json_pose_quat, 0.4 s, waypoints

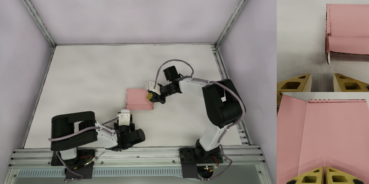R 295 -66 55, -2 76 -65, 100 1 -2, 0. L 209 62 26, 93 0 -37, 0 -100 0, 22. Camera -112 -5 852, 49 -1 -87, -2 -100 0
{"right": {"position": [0.295, -0.066, 0.055], "rotation": [0.303, -0.643, -0.641, -0.289], "gripper": 0.000}, "left": {"position": [0.209, 0.062, 0.026], "rotation": [0.001, 0.828, 0.003, 0.561], "gripper": 0.022}}

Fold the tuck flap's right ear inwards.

{"left": {"position": [0.203, 0.054, 0.042], "rotation": [0.020, 0.827, 0.017, 0.561]}}
